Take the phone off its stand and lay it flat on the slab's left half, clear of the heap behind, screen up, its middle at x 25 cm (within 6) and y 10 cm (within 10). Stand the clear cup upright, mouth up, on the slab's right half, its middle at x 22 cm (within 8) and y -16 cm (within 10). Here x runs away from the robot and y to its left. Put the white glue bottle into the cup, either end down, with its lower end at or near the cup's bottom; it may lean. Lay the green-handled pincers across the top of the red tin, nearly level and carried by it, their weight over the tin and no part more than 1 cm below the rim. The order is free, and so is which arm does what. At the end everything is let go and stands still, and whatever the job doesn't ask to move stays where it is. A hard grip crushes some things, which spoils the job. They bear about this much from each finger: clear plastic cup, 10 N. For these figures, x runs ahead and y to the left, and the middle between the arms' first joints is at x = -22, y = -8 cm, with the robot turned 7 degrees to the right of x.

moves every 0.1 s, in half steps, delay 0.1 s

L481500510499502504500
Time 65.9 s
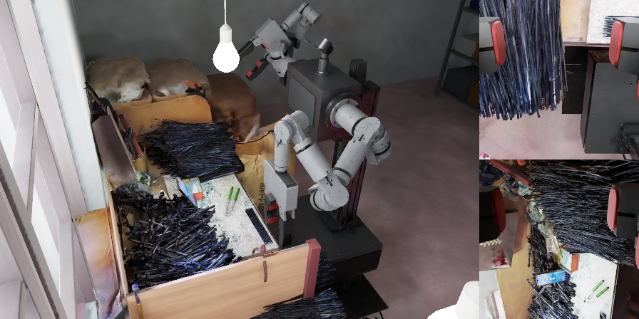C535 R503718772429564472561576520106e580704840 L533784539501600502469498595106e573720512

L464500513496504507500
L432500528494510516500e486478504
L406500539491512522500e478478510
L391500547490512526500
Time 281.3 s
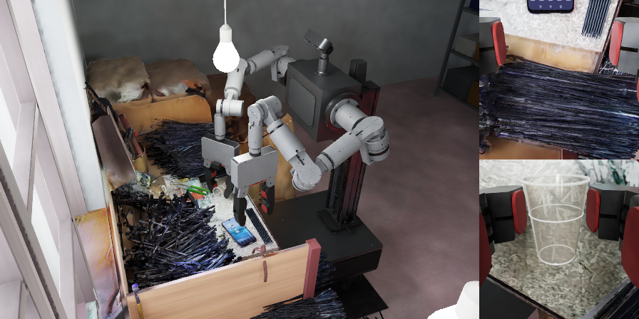C535 R475818642498600497416500554073e498688708 L511782558501600498588500547106e554712530

R500500500500500500489
hold
R500500500500500500490
R500500500500500500493
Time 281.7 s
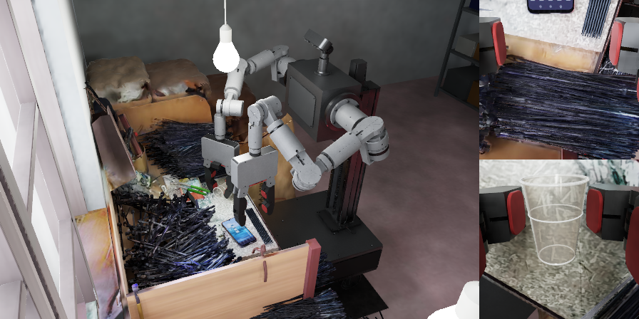C535 R475818642498600497416500554059e498688708 L511782558501600498588500547106e554712530

R500500500500500500506
hold
hold
R501500501500500500507
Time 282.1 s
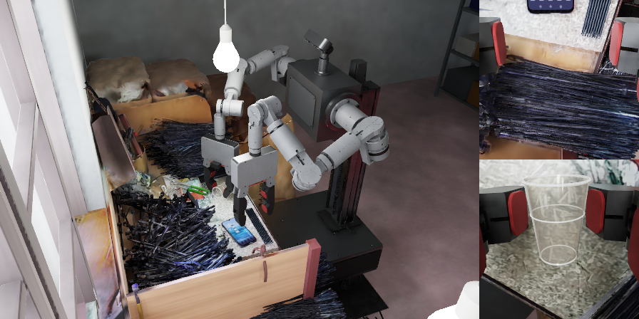C535 R475818642497600497415499553055e498688708 L511782558501600498588500547106e554712530

hold
R500500500500500500505
hold
hold
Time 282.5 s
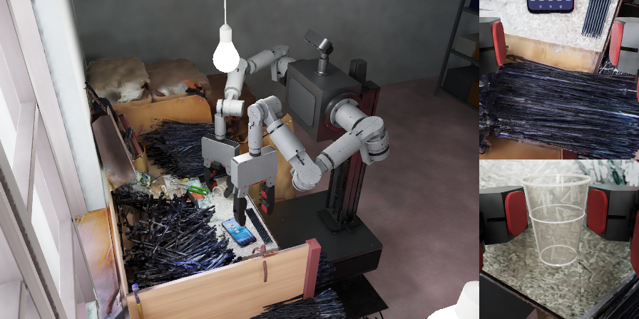C535 R475818642497600497415499553052e498688708 L511782558501600498588500547106e554712530

R500500500500500500506
hold
R500500500500500500506
hold
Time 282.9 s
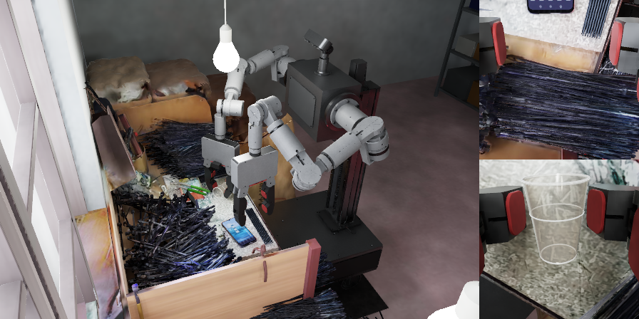C535 R475818642497600497415499553054e498688708 L511782558501600498588500547106e554712530

R500500500500500500506
hold
hold
R500500500500500500506
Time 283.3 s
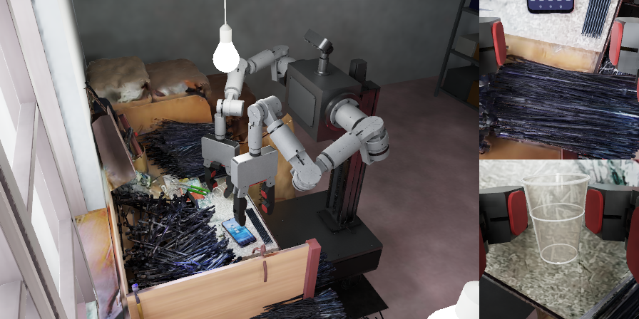C535 R475818642497600497415499553054e498688708 L511782558501600498588500547106e554712530

hold
R500500500500500500506
hold
R500500500500500500507
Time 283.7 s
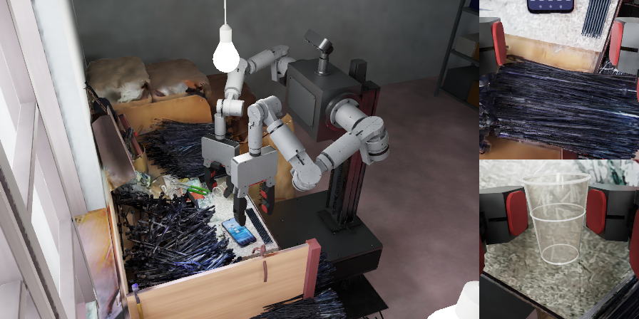C535 R475818642497600497415499553053e498688708 L511782558501600498588500547106e554712530

hold
hold
R500500500500500500506
hold
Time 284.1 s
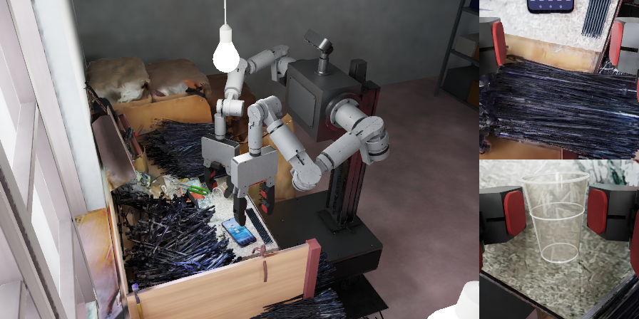C535 R475818642497600497415499553053e498688708 L511782558501600498588500547106e554712530

R500500500500500500507
hold
R500500500500500500505
hold
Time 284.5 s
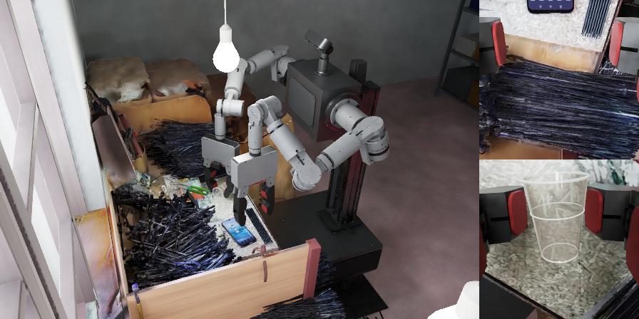C535 R475818642497600497415499553054e498688708 L511782558501600498588500547106e554712530

hold
R500500500500500500505
hold
R500500500500500500507
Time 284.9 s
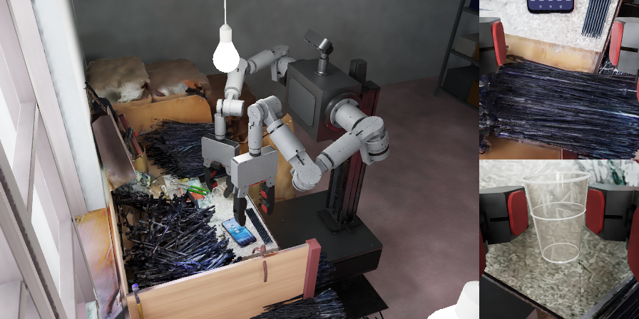C535 R475818642497600497415499553055e498688708 L511782558501600498588500547106e554712530

hold
R500500500500500500506
R500500500500500500505
hold
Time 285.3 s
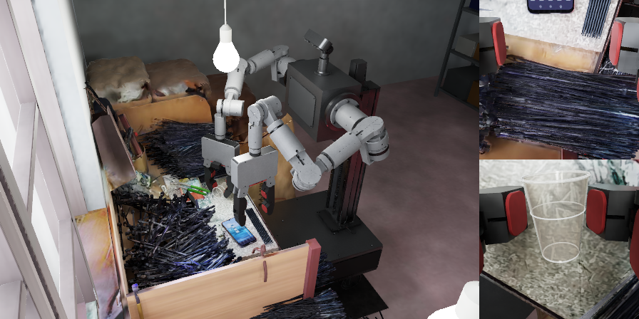C535 R475818642497600497415499553053e498688708 L511782558501600498588500547106e554712530

R500500500500500500506
hold
R500500500500500500506
hold
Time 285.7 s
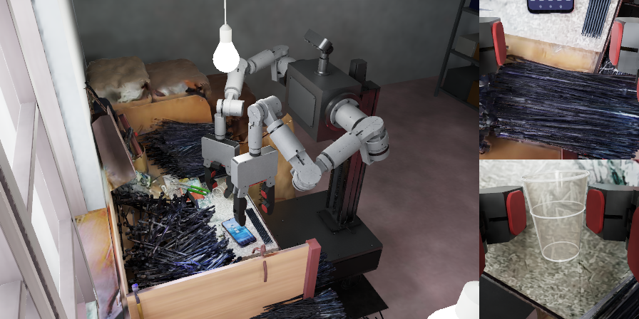C535 R475818642497600497415499553054e498688708 L511782558501600498588500547106e554712530

R500500500500500500506
R500500500500500500505
hold
R500500500500500500506
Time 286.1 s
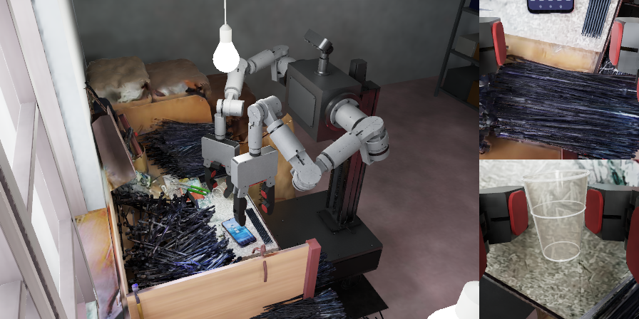C535 R475818642497600497415499553055e498688708 L511782558501600498588500547106e554712530

hold
R500500500500500500507
hold
hold
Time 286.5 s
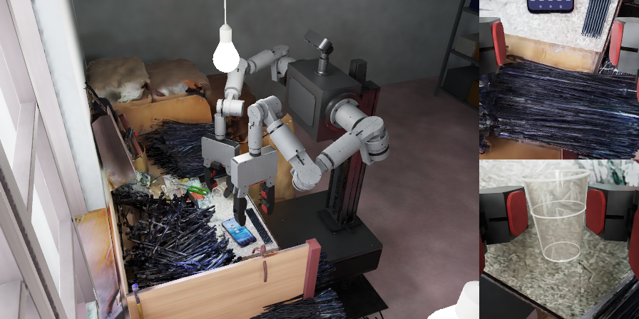C535 R475818642497600497415499553054e498688708 L511782558501600498588500547106e554712530

R500500500500500500505
hold
R500500500500500500507
R500488500
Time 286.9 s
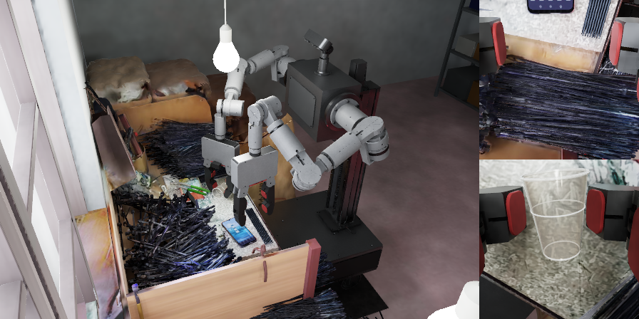C535 R475818642497600497415499553054e498688708 L511782558501600498588500547106e554712530

R500474500500500500507
R500470500
R500470500
R500484500
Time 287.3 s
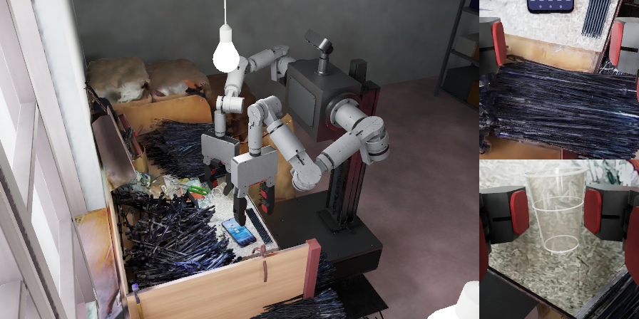C535 R475814642497600497415499553054e498686708 L511782558501600498588500547106e554712530

hold
hold
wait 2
R500506500
R500512500
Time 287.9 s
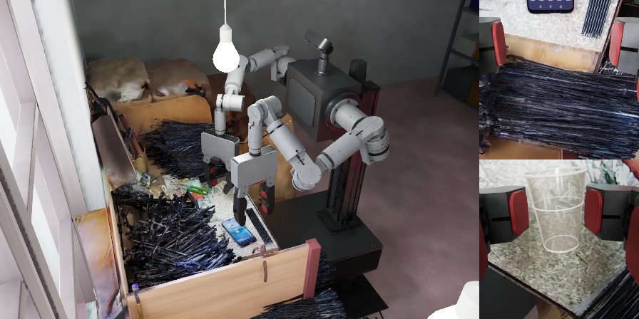C535 R475812642497600497415499553054e498685708 L511782558501600498588500547106e554712530

R500514500
R500512500
R500508500500500500540
R500502500500500500540
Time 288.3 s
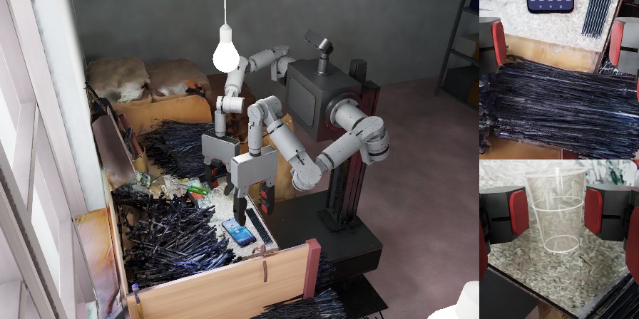C535 R476815642498600497415500553068e498686708 L511782558501600498588500547106e554712530

R500500500500500500526
R500500500500500500514
hold
hold
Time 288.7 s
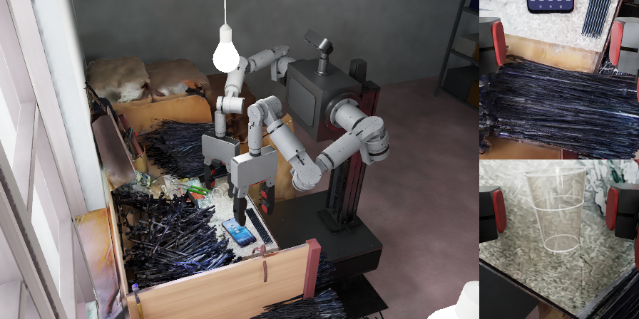C535 R476815642498600497415500553106e498686708 L511782558501600498588500547106e554712530

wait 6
R497508497
R494514497500496500500
R496516499
R497516497
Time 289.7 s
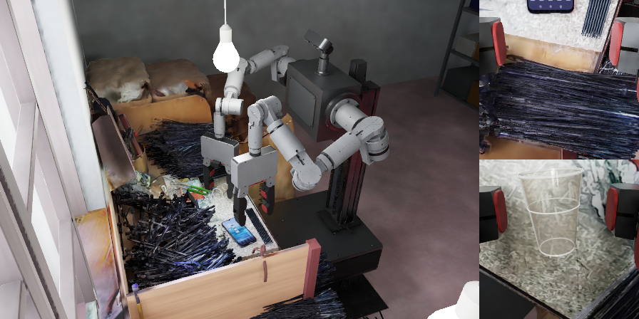C535 R475817642498600497415500552106e498688708 L511782558501600498588500547106e554712530

R499508499
hold
hold
hold
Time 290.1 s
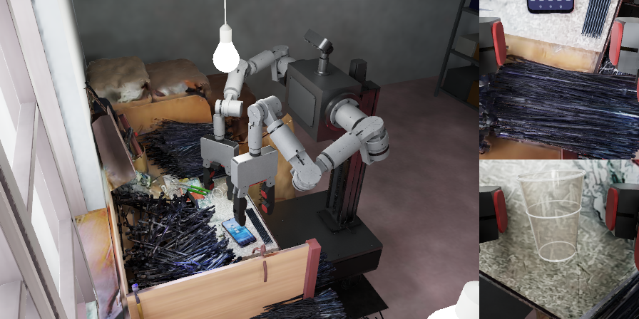C535 R475818642498600497415500552106e498689707 L511782558501600498588500547106e554712530

R501502499
R500504500
R500504500
R500506500
R500506500
R500500500
R500500500
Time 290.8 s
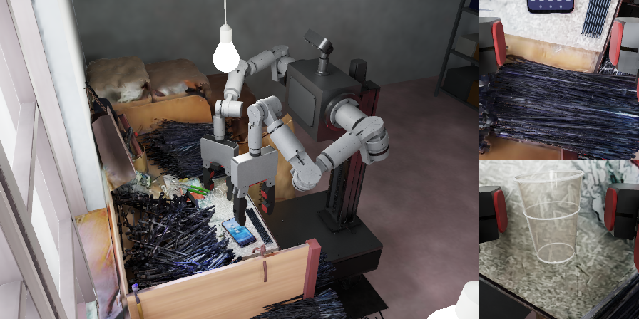C535 R474819642498600497415499552106e498690707 L511782558501600498588500547106e554712530

R501496501
hold
hold
hold
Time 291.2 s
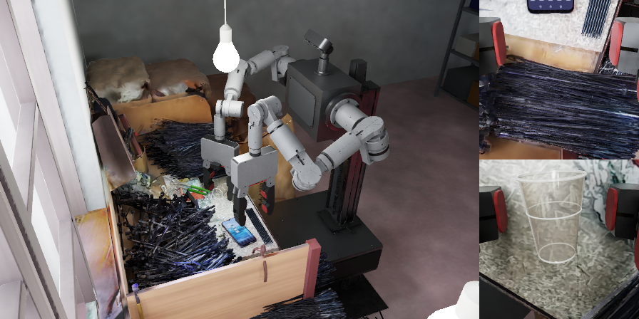C535 R475819642497600497414499551106e498689707 L511782558501600498588500547106e554712530

hold
R501492501500500500490
R503484503500500500490
R501490501500502500485
R500498500500502500493
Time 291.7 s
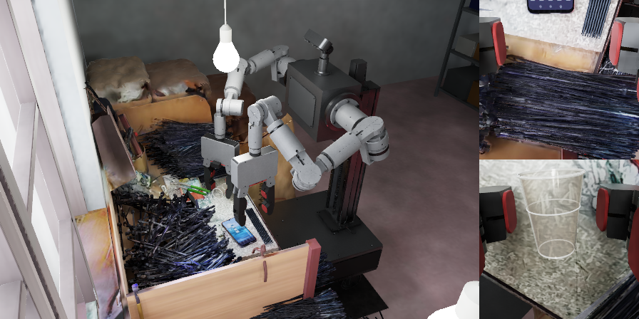C535 R475817642497600497414499551076e498688708 L511782558501600498588500547106e554712530

hold
R500500500500500500485
R500502500500500500483
hold
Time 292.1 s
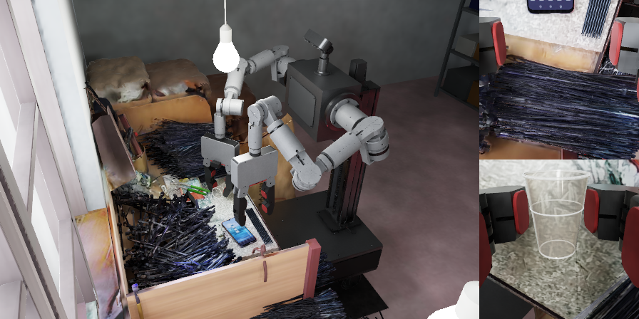C535 R475817642497600497414499552060e498688708 L511782558501600498588500547106e554712530

hold
R500502500500500500493
R500502500500500500494
R500500500500500500508
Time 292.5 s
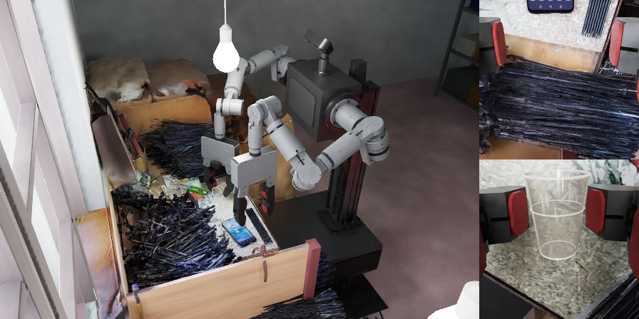C535 R475817642497600497414499552052e498688708 L511782558501600498588500547106e554712530

hold
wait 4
R500492500
R499484501
R499482501
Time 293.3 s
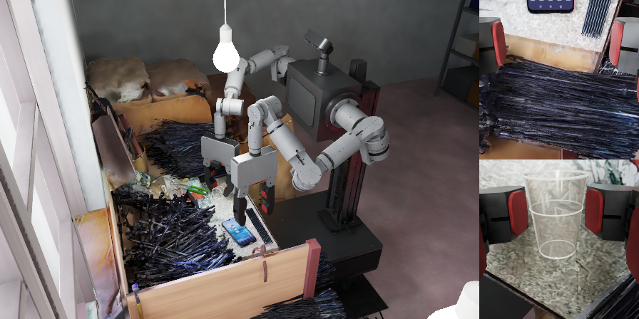C535 R475816642497600497414499552054e498687708 L511782558501600498588500547106e554712530

R500482500
R500484500
R500484500
R500490500
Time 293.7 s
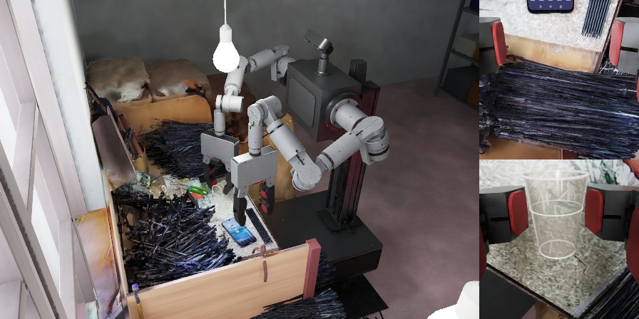C535 R475813642497600497415499552054e498685708 L511782558501600498588500547106e554712530

hold
hold
hold
R497486492497500506500
R492474482495500512500
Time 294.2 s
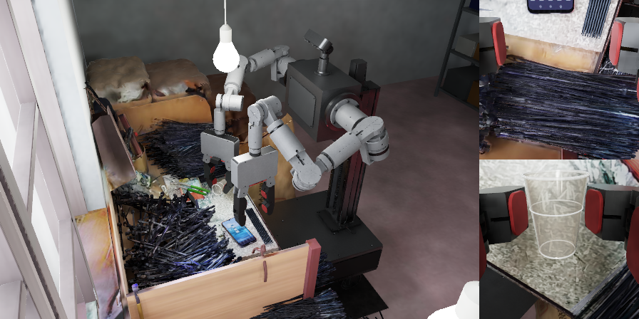C535 R475812642496600497415498552054e499683709 L511782558501600498588500547106e554712530

R482454466490500523500
R478438453486498531500
R473438446484494536500
R473446446481492539500
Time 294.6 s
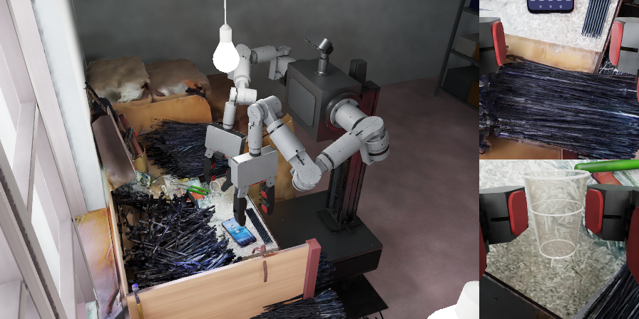C535 R472802635480597489415488552054e502672711 L511782558501600498588500547106e554712530

R479462454479492535500
R483474456479492530500
R490486469484494524500e530476497
R494490476487494518500e514490499
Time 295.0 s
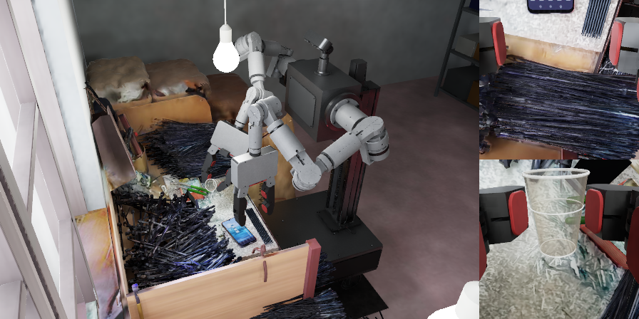C535 R468795626458587474417475551054e513659711 L511782558501600498588500547106e554712530

R496496480487494512500
R496496483487496512500
R499496483488496511500
R502498483488494511500e473516506
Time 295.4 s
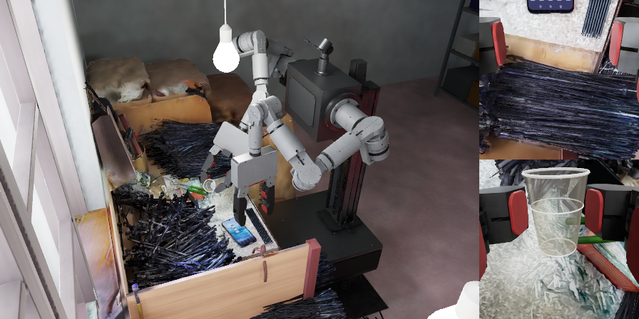C535 R467794622451580465419472551054e517657710 L511782558501600498588500547106e554712530

R501500487486496509500e447528512
R503498481485496508500
R504502487482498508500
R504500487481498510500e447552506
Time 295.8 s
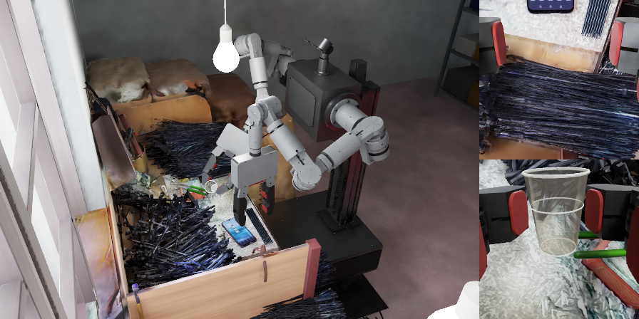C535 R468794619447572455419473552054e511662711 L511782558501600498588500547106e554712530

R512502487476496508500e433572509
R515504489472498507500
R522502490468496506500
R527506497463496505500e448616507
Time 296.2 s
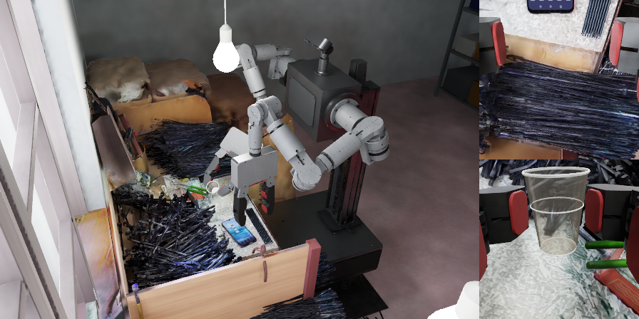C535 R470794617444559442420478556054e501676712 L511782558501600498588500547106e554712530

R531510504462494504500e447638514
R535508509462494504500
R544516520462490504500
R552522525462486504500e488648532
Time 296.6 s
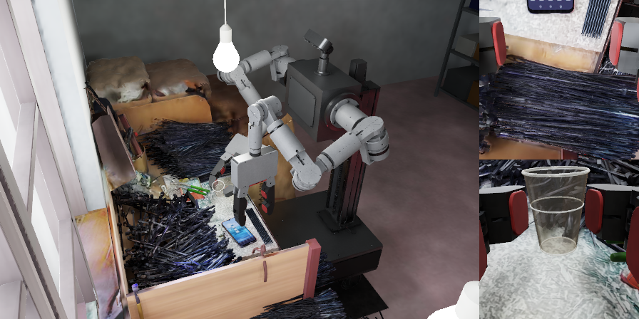C535 R476797618445539426418491556054e493702714 L511782558501600498588500547106e554712530

R561526533466478505500e491644549
R556532545469476507500
R550542534479480505500
R530544521486486506500
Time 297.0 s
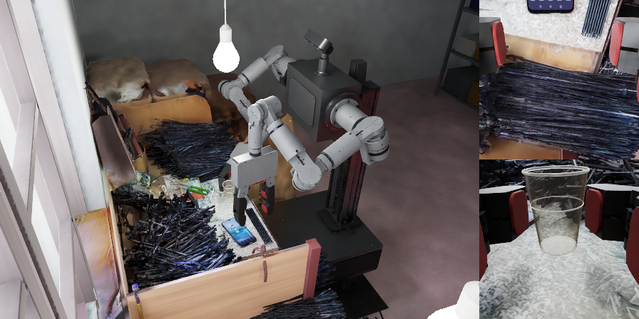C535 R487803626456518412411499545054e493729721 L511782558501600498588500547106e554712530

R518542510495492503500
R507532504
R503526500
R500520500
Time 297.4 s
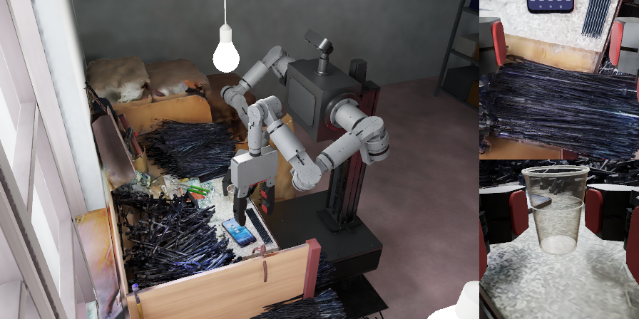C535 R491811627460513409408499540054e496739724 L511782558501600498588500547106e554712530

R501512501
R501504501e495508514
R500500500500500500540e494504513
R500502500500500500540
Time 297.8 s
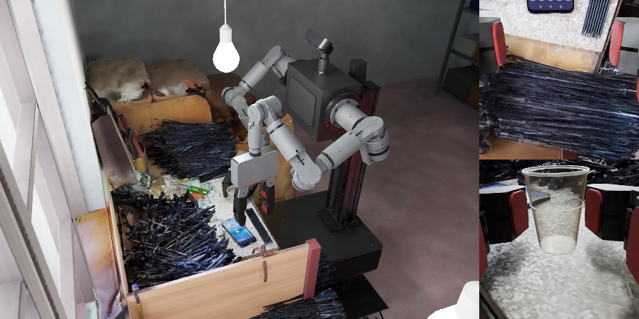C535 R490813628460513409408500540068e496741725 L511782558501600498588500547106e554712530

R500500500500500500525
R500500500500500500513
hold
hold
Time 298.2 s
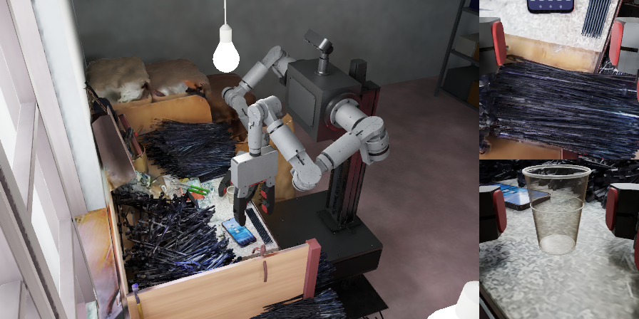C535 R490813628460513409408499540106e496741726 L511782558501600498588500547106e554712530

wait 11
R503480505
R506458511
R504422520500502500500
R503396527
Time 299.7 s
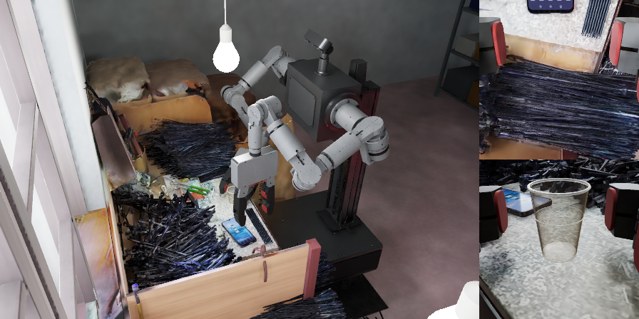C535 R492807630460514409408500540106e494737725 L511782558501600498588500547106e554712530

R459402504503520500500
R417422482504536501500
R392442476509542502500
R384456474516544503500
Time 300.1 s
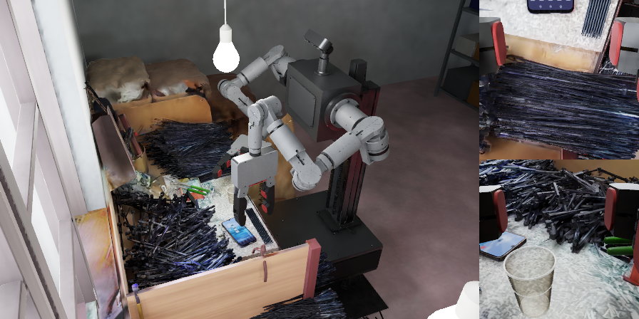C535 R480788629445516418417498556106e490725722 L511782558501600498588500547106e554712530

R386468481524542503500
R388478491531538501500
R392486500535536497500
R397490507536534492500
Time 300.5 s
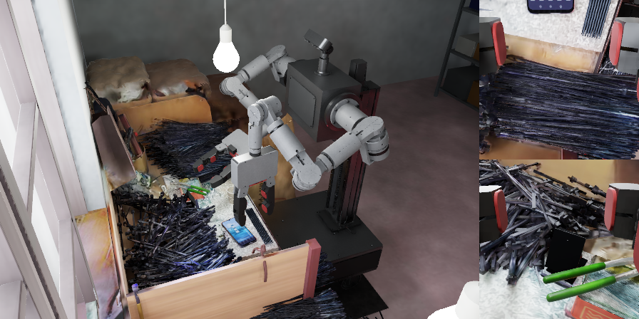C535 R456782626423528443437483576106e490713716 L511782558501600498588500547106e554712530

R406496518537530485500
R408496525536530478500
R417498533529526470500e491438513
R424502540523522462500e488436522
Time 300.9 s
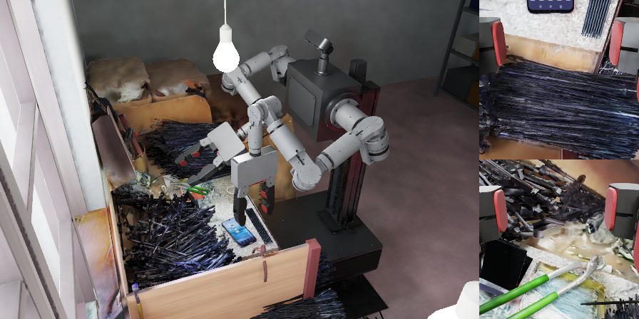C535 R435780630418549471452468582106e490698715 L511782558501600498588500547106e554712530

R434508543512518454500
R437510546503516452500
R444512544495512455500e474446562
R452518545486508458500e476448569
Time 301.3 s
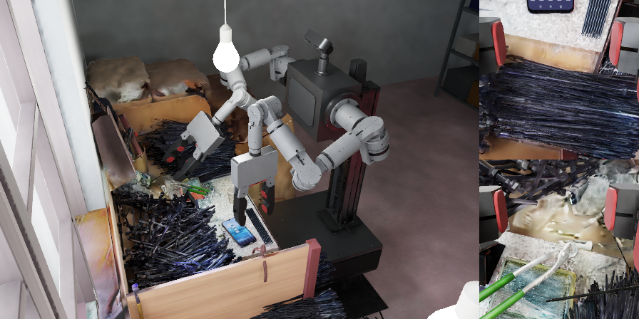C535 R421781639436575485453477585106e486687724 L511782558501600498588500547106e554712530

R454520545478508459500
R454526545472510459500
R457538545467512462500
R457548545463516464500
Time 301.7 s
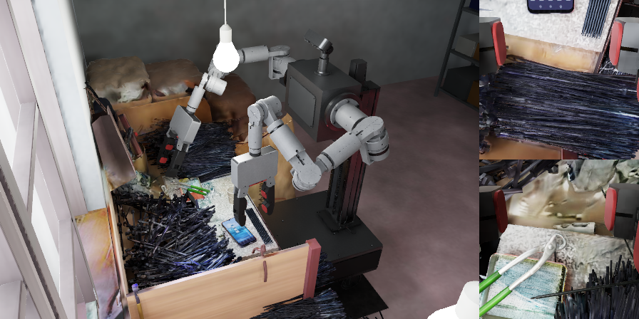C535 R411787648460588474455506589106e479681740 L511782558501600498588500547106e554712530

R469562534474512475500
R483570522485506487500
R496558507493502493500
R500540503e502498489
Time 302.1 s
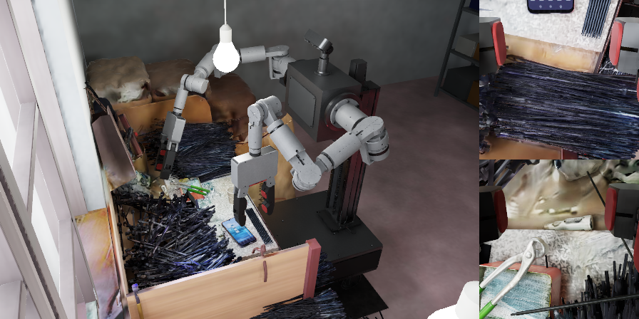C535 R405800655472588462464527590106e475686752 L511782558501600498588500547106e554712530

R501520501e505484486
hold
hold
hold
